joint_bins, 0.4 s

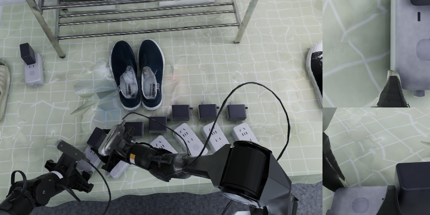R joints 64 116 -53 8 -36 -3, 235 154 64, 47 77 -43, 85 -53 -2, 56. L joints -18 57 -10 -22 20 31, 163 216 32, 37 -25 -90, -54 -84 1, 50. Camera -3 -6 854, 39 -2 -92, -7 -100 0

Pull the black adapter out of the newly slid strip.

128 128 128 128 128 128 38 128 128 128 128 128 128 101
